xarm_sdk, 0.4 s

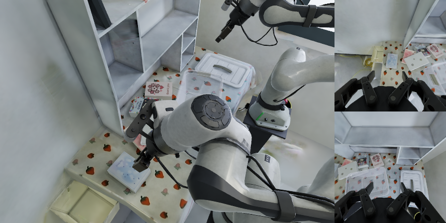R 347 -352 391, 46 1 -89, 2 -100 -1, 88. L 350 355 402, 48 -2 -88, -1 -100 2, 87. Camera 153 578 989, 28 -53 -80, -89 -46 0
right.set_servo_cartesian([346.6, -352.4, 391.1, -179.6, -27.6, 0.7])
right.set_gripper_position(850)
left.set_servo_cartesian([350.0, 354.5, 401.7, 178.8, -28.6, 0.1])
left.set_gripper_position(847)

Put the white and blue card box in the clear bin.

right.set_servo_cartesian([357.3, -302.2, 371.6, -180.3, -25.2, 9.4])
right.set_gripper_position(718)
left.set_servo_cartesian([366.7, 364.7, 376.7, 179.4, -25.5, -9.9])
